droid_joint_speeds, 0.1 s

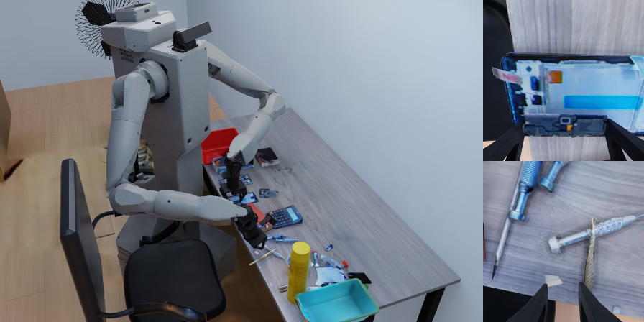R joints -26 -40 39 87 9 -44 62, 593 -196 50, 14 34 -93, 92 -40 -1, 26. L joints 48 34 -93 -111 -54 -42 75, 330 -5 20, 1 0 -100, 58 82 0, 68. Camera 1248 -1262 1309, -47 68 -56, 82 57 0

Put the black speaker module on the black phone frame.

[0.04, 0.00, -0.08, 0.09, 0.04, -0.01, 0.04, 0.72, 0.01, -0.02, -0.02, 0.03, 0.04, 0.00, 0.07, 0.37]
